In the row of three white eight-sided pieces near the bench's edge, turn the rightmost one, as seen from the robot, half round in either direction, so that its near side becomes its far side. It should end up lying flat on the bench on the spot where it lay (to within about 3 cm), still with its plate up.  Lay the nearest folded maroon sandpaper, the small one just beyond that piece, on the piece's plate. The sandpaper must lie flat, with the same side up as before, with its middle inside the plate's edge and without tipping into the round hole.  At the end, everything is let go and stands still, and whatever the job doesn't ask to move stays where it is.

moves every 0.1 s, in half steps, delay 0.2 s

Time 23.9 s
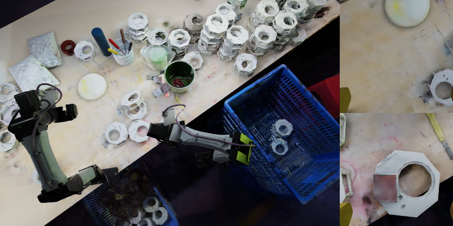C574 R498752308495587549599499511093 L385709313491588546599501516095

hold
hold
hold
hold
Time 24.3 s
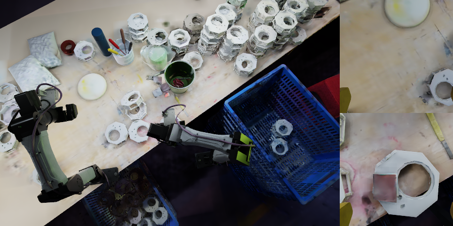C574 R498752307496587549599499511093 L385709313491588546599501516095

hold
hold
hold
hold
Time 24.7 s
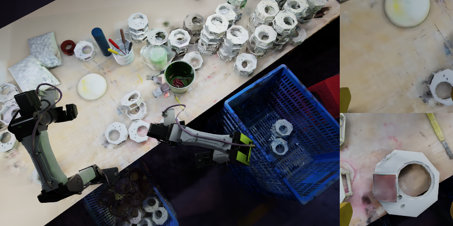C574 R498752307496587549599499511093 L385709313491588546599501516095

hold
hold
hold
hold
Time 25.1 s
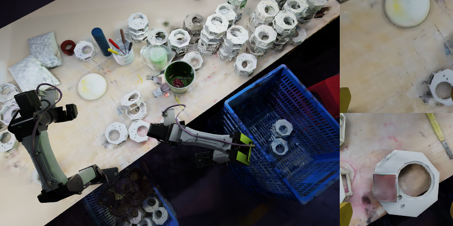C574 R498752307496587549599499511093 L385709313491588546599501516095

done
